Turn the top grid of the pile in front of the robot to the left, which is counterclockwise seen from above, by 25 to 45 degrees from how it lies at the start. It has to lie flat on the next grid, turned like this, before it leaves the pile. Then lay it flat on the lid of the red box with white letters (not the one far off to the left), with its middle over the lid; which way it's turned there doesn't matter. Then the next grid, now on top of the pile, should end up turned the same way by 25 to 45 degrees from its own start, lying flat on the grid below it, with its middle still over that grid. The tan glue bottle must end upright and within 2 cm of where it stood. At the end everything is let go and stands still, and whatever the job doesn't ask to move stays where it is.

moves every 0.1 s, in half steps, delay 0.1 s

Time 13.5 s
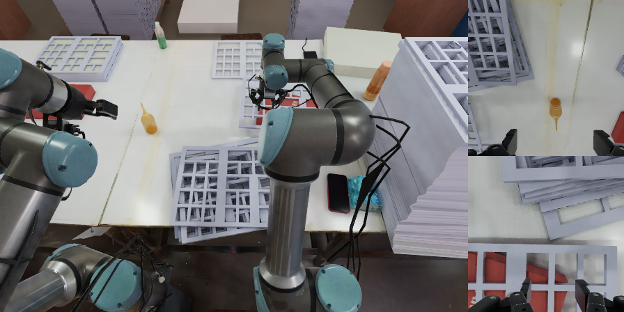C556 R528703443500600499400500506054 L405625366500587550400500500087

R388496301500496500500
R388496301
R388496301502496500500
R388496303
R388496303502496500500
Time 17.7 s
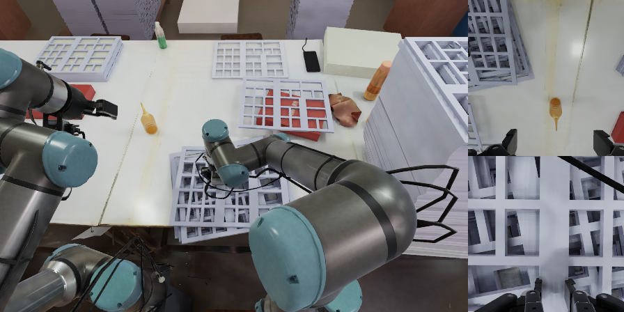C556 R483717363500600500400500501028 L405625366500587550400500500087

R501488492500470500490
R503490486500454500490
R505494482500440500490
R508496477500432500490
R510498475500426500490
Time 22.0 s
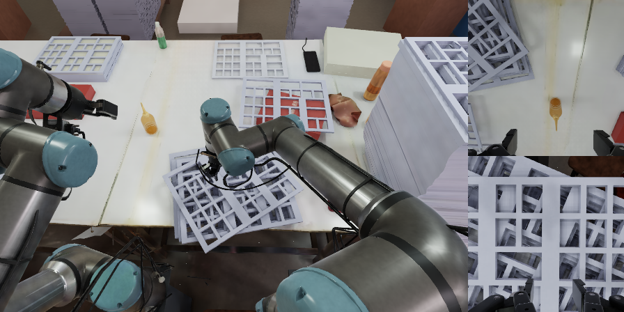C556 R485693357500600500417500445048 L405625366500587550400500500087

hold
hold
hold
hold
hold
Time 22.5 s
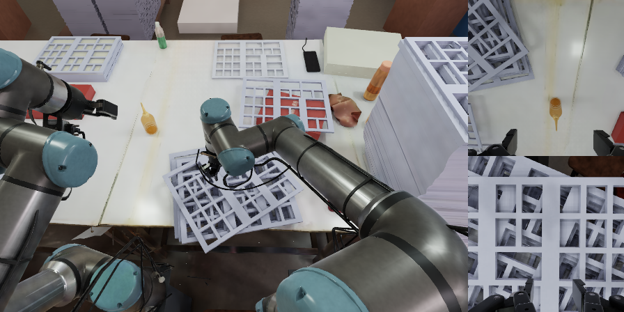C556 R485693357500600500417500445048 L405625366500587550400500500087

hold
hold
hold
hold
hold
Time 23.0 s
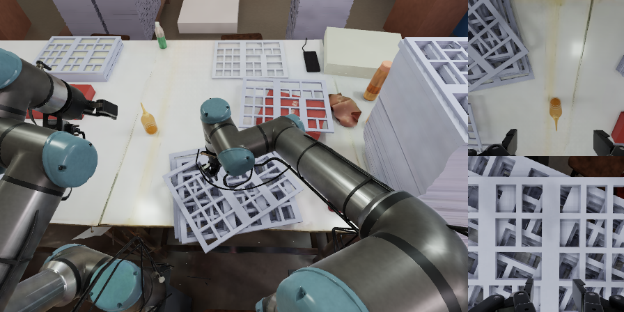C556 R485692357500600500417500445048 L405625366500587550400500500087

done
